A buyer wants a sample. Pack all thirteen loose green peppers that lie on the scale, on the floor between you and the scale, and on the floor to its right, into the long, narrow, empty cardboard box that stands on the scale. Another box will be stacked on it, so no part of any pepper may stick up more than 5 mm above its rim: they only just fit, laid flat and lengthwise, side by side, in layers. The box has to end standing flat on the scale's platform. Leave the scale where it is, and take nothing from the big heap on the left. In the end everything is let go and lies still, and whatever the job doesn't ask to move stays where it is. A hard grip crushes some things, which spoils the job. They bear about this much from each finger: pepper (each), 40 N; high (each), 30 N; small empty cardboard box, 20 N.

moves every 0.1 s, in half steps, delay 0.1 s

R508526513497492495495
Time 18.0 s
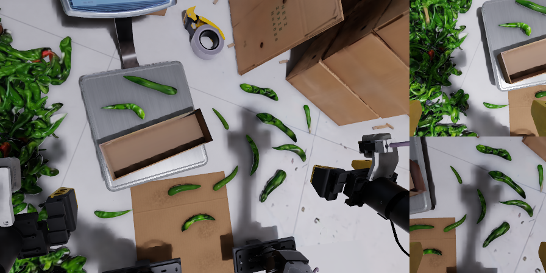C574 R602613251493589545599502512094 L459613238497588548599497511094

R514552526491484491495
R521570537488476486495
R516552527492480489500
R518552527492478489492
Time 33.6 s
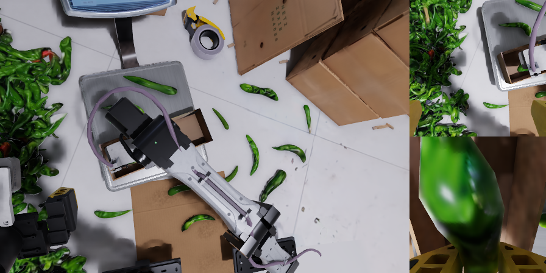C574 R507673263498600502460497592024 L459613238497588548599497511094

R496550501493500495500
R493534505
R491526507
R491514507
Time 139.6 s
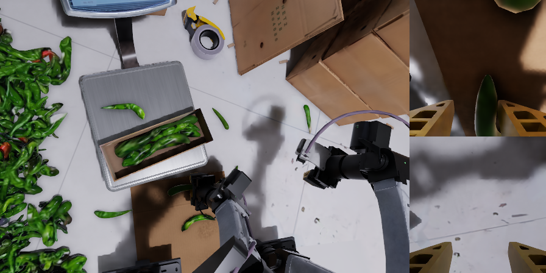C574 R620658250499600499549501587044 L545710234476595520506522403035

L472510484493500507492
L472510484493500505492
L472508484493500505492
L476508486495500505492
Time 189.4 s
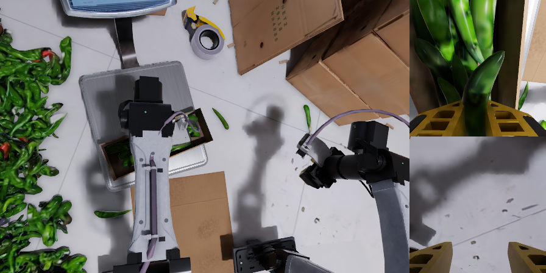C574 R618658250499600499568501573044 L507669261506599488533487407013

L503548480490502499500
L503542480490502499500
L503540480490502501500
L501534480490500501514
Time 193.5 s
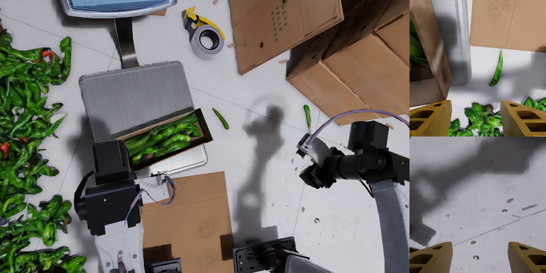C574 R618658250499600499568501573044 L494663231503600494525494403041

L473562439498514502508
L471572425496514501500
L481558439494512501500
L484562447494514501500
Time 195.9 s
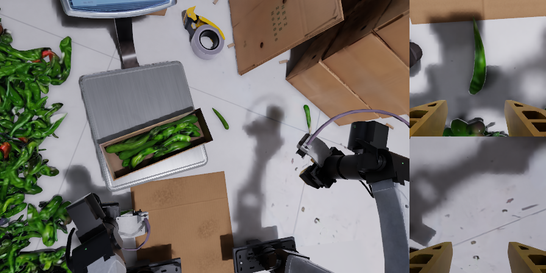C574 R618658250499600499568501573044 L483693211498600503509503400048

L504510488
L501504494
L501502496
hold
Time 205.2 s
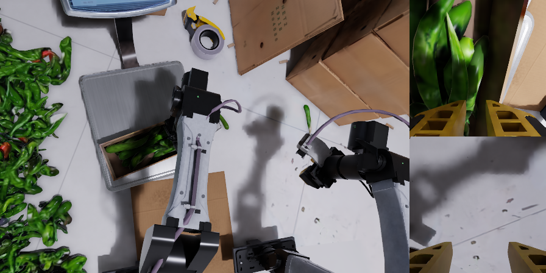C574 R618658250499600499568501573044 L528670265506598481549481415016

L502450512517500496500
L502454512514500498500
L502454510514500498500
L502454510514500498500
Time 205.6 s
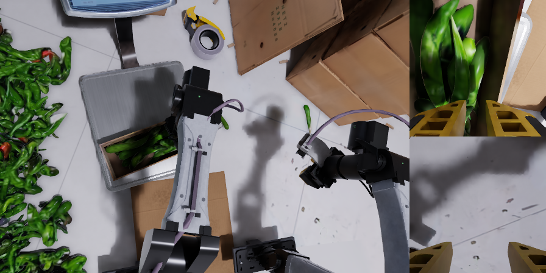C574 R618658250499600499568501573044 L528668266506598483549482414016

L502460510512500498500
L501472506508502499500
L499490504
hold
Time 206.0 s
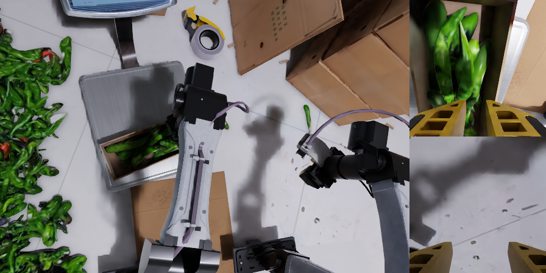C574 R618658250499600499568501573044 L528662267507599489548487413016

L500504500
L500504500
L500504500
L498506500
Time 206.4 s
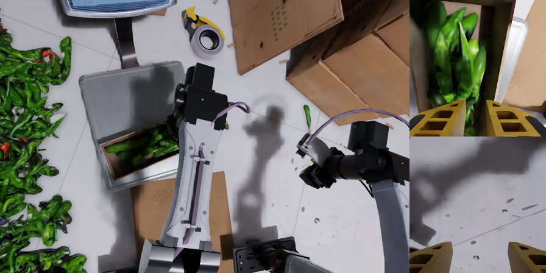C574 R618658250499600499568501573044 L528662267507599489548487413016

L498506500
L498506500
L498506500
L498506500
L498506500
R481516517500504500500 L471500490500496502506
R460532535500508500500 L446496480502490502506
R445546546498510502500 L424492466501488504500
R455538532498510502500 L431486474503488505500
R457536530498512502500 L429482473503488505506
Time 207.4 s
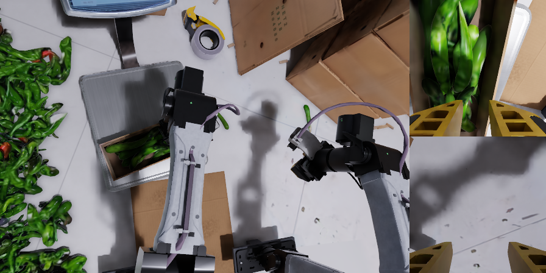C574 R614663255499600499569501572044 L522662265507599488552486416021

R452538537500514500500 L428486469503490505506
R439548545498512500500 L413488461501486506500
R453536533498510500500 L431488472503490505500
R456530538500512500500 L433486472503490505506
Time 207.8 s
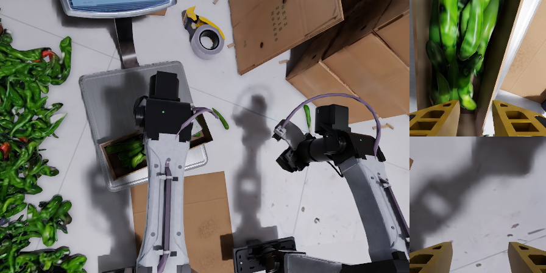C574 R606670260499600497572502569044 L512660261506599490558488419027

R452528551504514501500 L430488467503490505506
R441536560504514499500 L415488459501488506500
R453528542502510500500 L432490468501490506500
R453528542504512501500 L434490468501492506506
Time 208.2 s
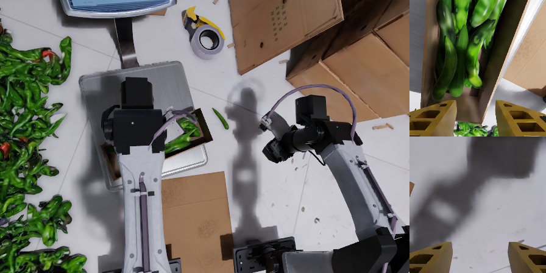C574 R599676266500600497575503566044 L501657257506600492563490423032

R452530551504512501500 L433492464501490504506
R439538560504512501500 L417490457501488504500
R451530541502510500500 L435492464501490504500
R451530541502510500500 L439492465501492504506
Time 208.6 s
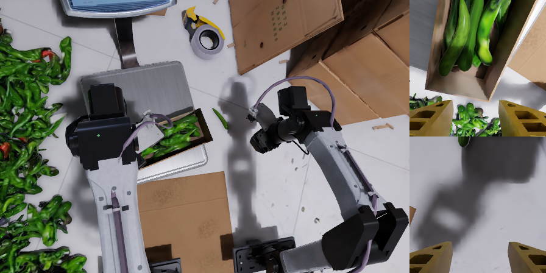C574 R592682273500600497578502563044 L491656254505600493568492427038

R446530551504512501500 L435492462501492504506
R437540559504512501500 L420490456501488506500
R449532541502510500500 L437492462501492506500
R450532539502510500500 L441492463499492504500
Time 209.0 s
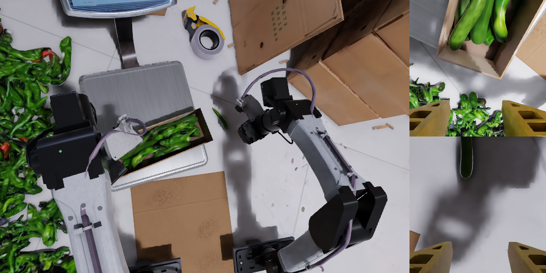C574 R585688279500600497581502559044 L480654250503600495572494431044

R446532549504512501500 L437492460499492504500
R435540557504512501500 L422490456501488504500
R448534539502508500500 L441490465501490504500
R469520520502506500500 L441486465501492504500
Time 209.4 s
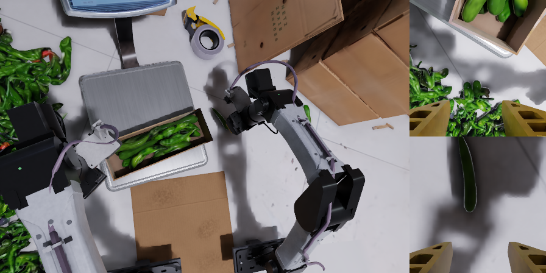C574 R578693287500600498583501556044 L470653245503600496577495436044

R484504510 L434480466503490505500
R488498510 L422476464505488505500
R488498510 L437480474505492507500
R488498510 L449486478503494505500
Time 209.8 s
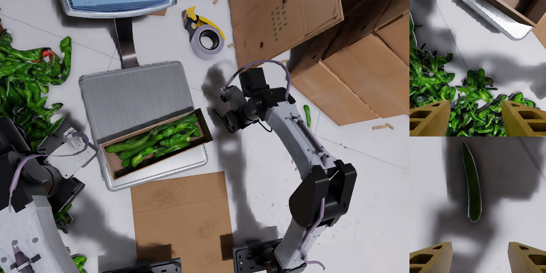C574 R576695287500600497584502554044 L460651241502600498581497441044

R491500507 L457490479
R491504503 L455490479501494504500
R496504499 L458494482500494502500
R498504500 L466498485
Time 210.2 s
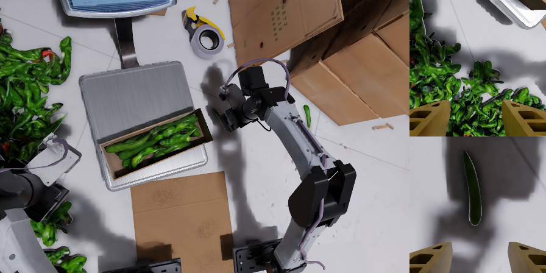C574 R575695288500600499584501554044 L454649238500600500582500443044

L468500485498496500500
L472506486
L472508488496496499500
L473506488498494500500
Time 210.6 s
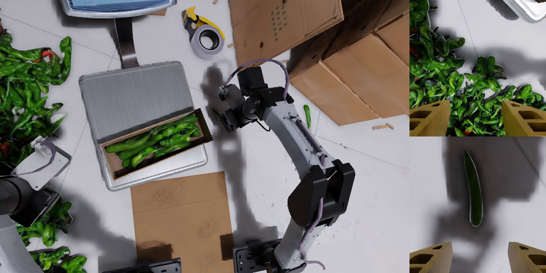C574 R575695288500600498584501554044 L450648237499600500583501444044

L473506488498494500500
L479506489
L483508491
L487508492
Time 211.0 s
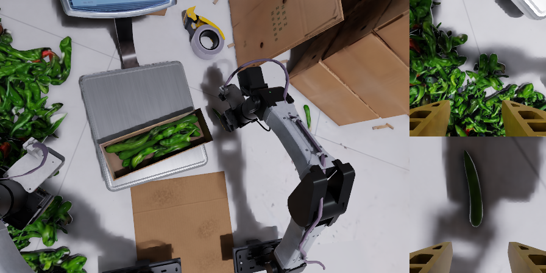C574 R575695288500600498584501554044 L448647236499600501584501446044

L489508492
L489508494
L489508494
L491508495
L495504495
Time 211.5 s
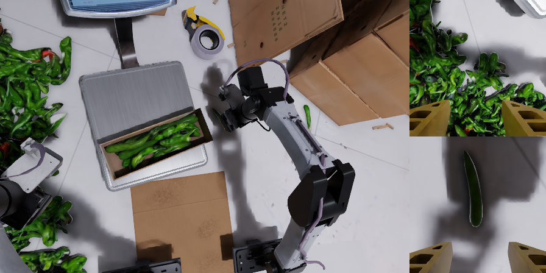C574 R575695288500600499584501554044 L447648236499600500584501446044

L496502497
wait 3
R494524499
R488550500500502500500
R491574493
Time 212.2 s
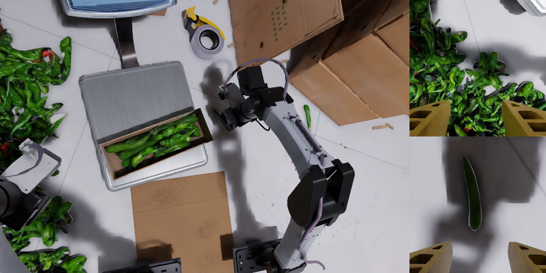C574 R574696290499600501584500554044 L447649235499600500584500446044

R499588480490502497500
R506580473488502496500
R509568467488502496500
R509548469490502497495
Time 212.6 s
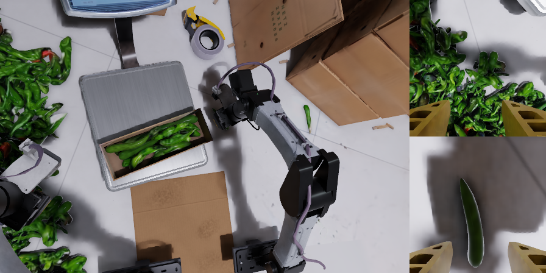C574 R572707292499600502584500554044 L447649235500600499584500446044

R508536471490502499495
R508528471490502499492
R508524471490502499492
R508520473492502497492
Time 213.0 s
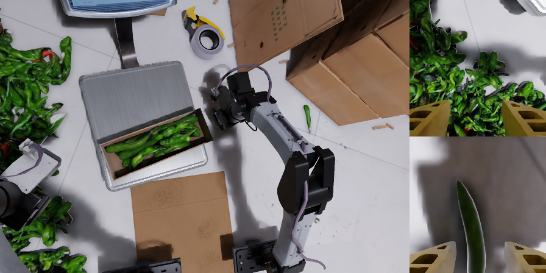C574 R572710292499600502584500554036 L447649235500600499584500446044

R508518473492502497492
R510518471492502497492
R508518471490502499492
R507512479492502499492
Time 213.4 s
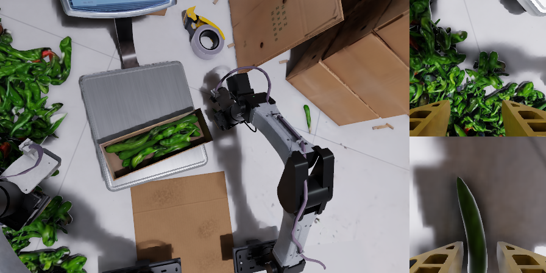C574 R572711290499600501585500553025 L447649235500600499584500446044

R503504490496502499492
R503504490496500499492
R503504492498500500492
R503502496498500500495
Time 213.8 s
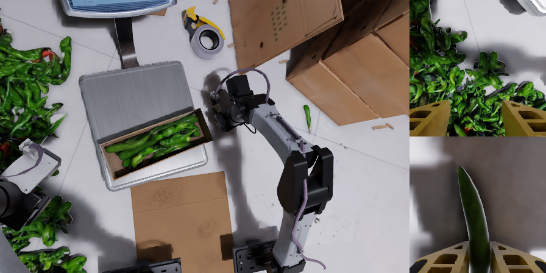C574 R573712289500600499585501553013 L447649235500600499584500446044

R503502494
hold
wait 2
R500460498
R503422496
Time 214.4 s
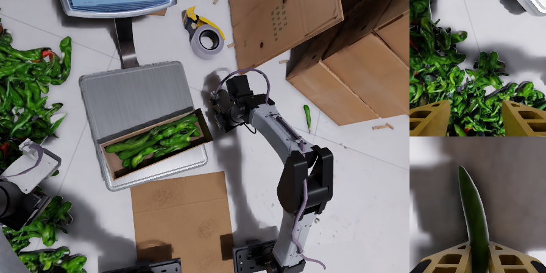C574 R573712289500600499585501553010 L447649235500600499584500446044

R499406504504486501500
R491394535518470505500
R487386547523458506500
R485388546523450506500
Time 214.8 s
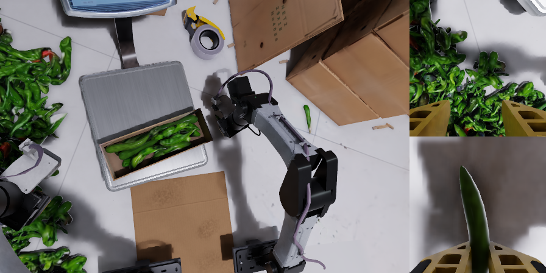C574 R575707282502599489582504558010 L447649235500600499584500446044

R485390548523446506500
R482390550524444504500
R483388548524442504500
R483388548524442504500
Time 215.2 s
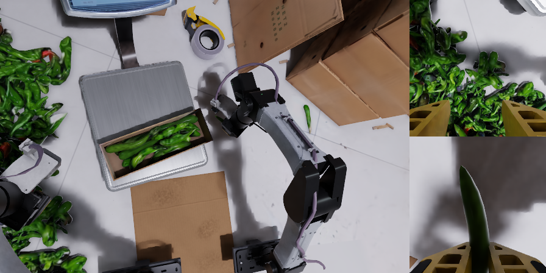C574 R574699282503599489566507575010 L447649235500600499584500446044

R483388546524442504500
R485388544526442504500
R486386542524440504500
R486386540524440504500
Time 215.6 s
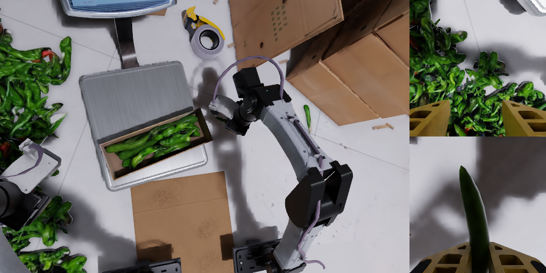C574 R573691283503599490545508589010 L447649235500600499584500446044

R484386542524442504500
R484388536524442504500
R484386536524442504500
R487386534522442503500
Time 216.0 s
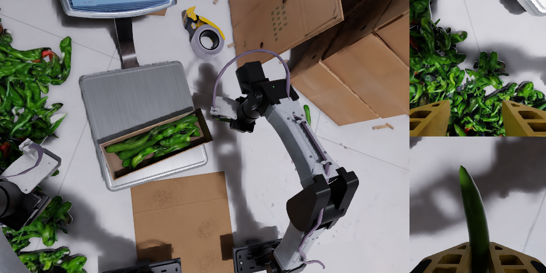C574 R573683284505599491521508597010 L447649235500600499584500446044

R487386534522442503500
R487388532524442504500
R487390530522440501500
R488388527522440501500
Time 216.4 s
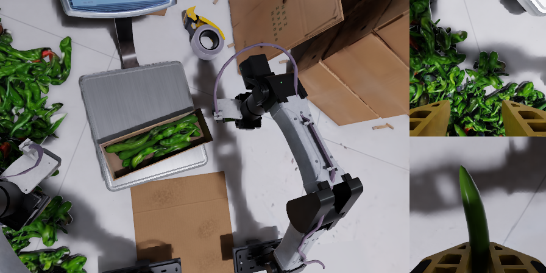C574 R572675285506599491495509599010 L447649235500600499584500446044

R488404528522456503500
R490426525522472503500
R492438523520484503500
R493442521520488503500
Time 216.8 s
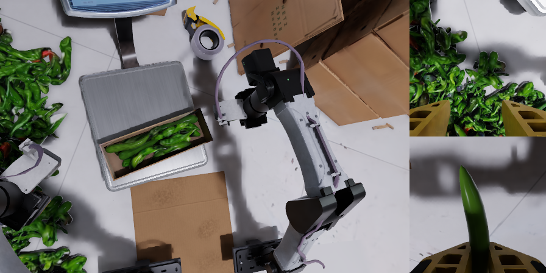C574 R572669286507600493477508597010 L447649235500600499584500446044

R493442521520492503500
R493442519520492503500
R493448517518494503500
R494460511514496502500
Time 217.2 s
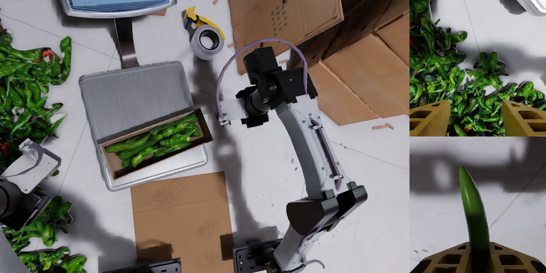C574 R571665287506600498474504596010 L447649235500600499584500446044

R497482506506500501500
hold
R500508500
R500508500
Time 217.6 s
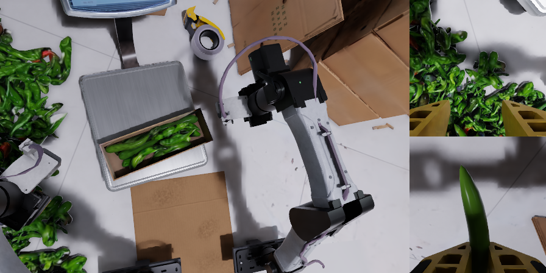C574 R571661288505600503473498596010 L447649235500600499584500446044

R500508500
R500510500
R500510500
R500510498
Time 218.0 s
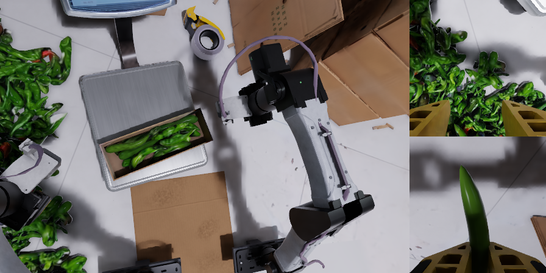C574 R571660288505600503473498596010 L447649235499600499584500446044

R502512498
R502512498
R502512498
R474512486496490499500
R445512474496478501500
R428512465494470501500
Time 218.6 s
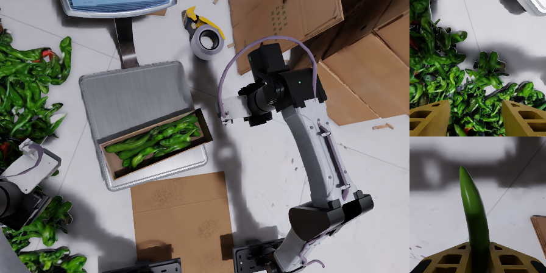C574 R569660288505600503471498596010 L447649235499600499584500446044

R422514456492466501500
R424514456491464503500
R430514457491466503500
R428516455491464505500
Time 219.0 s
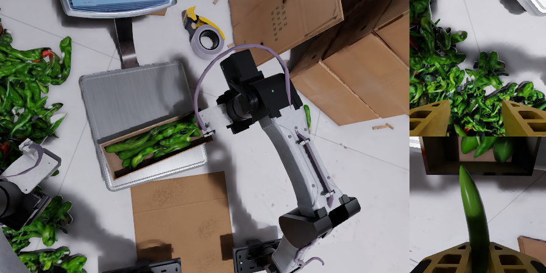C574 R556661283505600504456499590010 L447649235499600499584500446044

R424516454489462504500
R434518456489464504500
R446534466489460504500
R459546478491456507500
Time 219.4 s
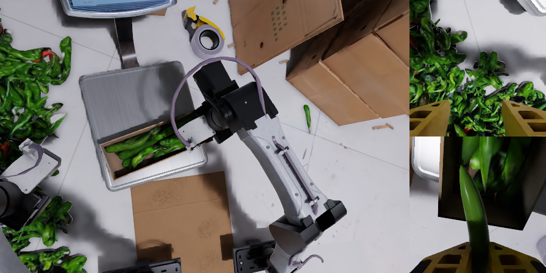C574 R544662277504600502440501580010 L447649235499600499584500446044

R478558485491466505500
R490568482490476502500
R497564481490486501500
R499554482490490501500
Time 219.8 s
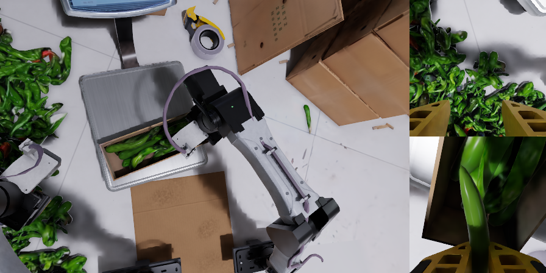C574 R541668277501600502430499571010 L447649235499600499584500446044

R498544484492494501500
R496540483492494501500
R498538484492494501500
R498536484492496501500
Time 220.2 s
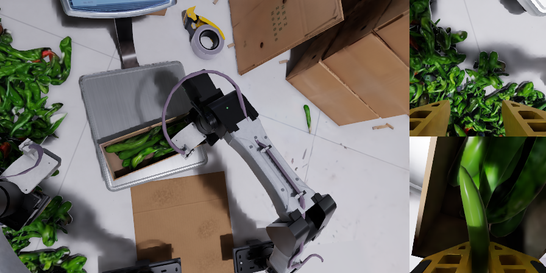C574 R541672277502600502429500570010 L447649235499600499584500446044

R499532482492496501508
R499528482492496501508
R499524482492496501505
R498522484492496501500
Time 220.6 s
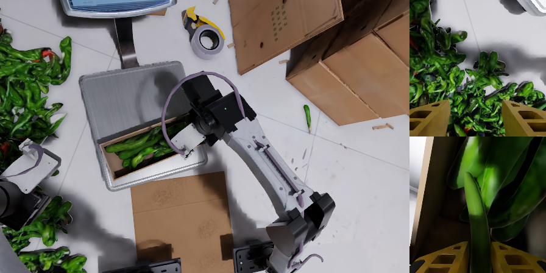C574 R541674276502600502429500570017 L447649235499600499584500446044

R498520484492496501500
R498516488494496501500
R497488495
R496462501
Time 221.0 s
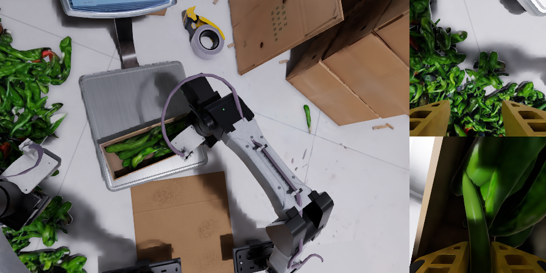C574 R541676275502600499428502569017 L447649235499600499584500446044

R493422509
R487390518511500508500
R487412520513500508500
R489446517511500508500
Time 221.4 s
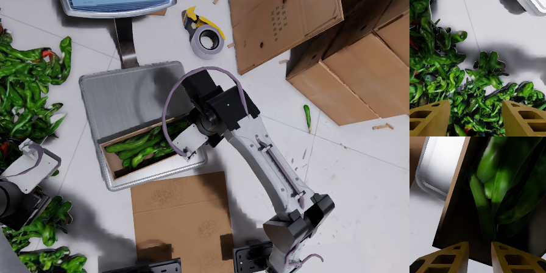C574 R541667274503600496427505569017 L447649235499600499584500446044

R494468511507500505500
R495472509507500505500
R497472510507500505500
R497472510508500503500
